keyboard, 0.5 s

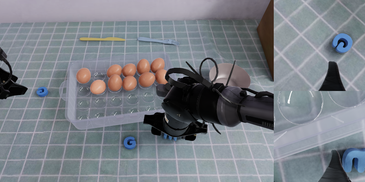R 82 528 271, 3 97 22, 98 1 -19, 53. L -335 465 385, 40 83 40, 71 -1 -70, 49. Camera 543, -1 79 61, 100 2 0

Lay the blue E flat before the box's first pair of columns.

R> d1 w1 x5
